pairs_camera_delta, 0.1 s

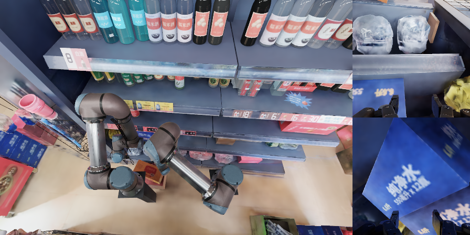R -260 222 1349, -58 -66 48, 57 8 81, 54. L -441 226 1384, -8 -20 98, -99 -6 -9, 53. Camera 729, -2 -55 -83

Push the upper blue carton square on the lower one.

R: position x=-3 y=-28 z=-28 rotation rx=+3.3 ry=-1.4 rz=+1.8 grip=-1 | L: position x=+0 y=+10 z=+1 rotation rx=+0.1 ry=+0.1 rz=+0.1 grip=+1
